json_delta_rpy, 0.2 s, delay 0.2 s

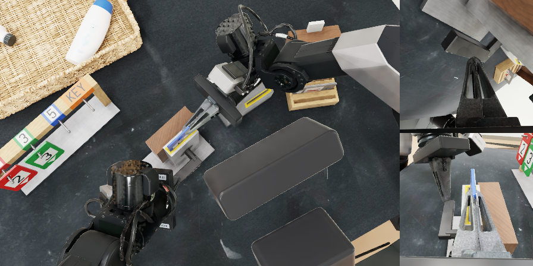R 338 18 156, -24 97 -4, 97 23 -4, 4. L 274 88 97, 26 -50 -83, 78 -40 49, 0. Camera 199 76 817, 18 -10 -98, -49 -87 0

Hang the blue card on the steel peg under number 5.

{"right": {"position": {"x": -0.4, "y": -0.2, "z": 14.0}, "rotation": {"roll": 0.2, "pitch": -0.3, "yaw": 0.2}, "grip": 0.00}}
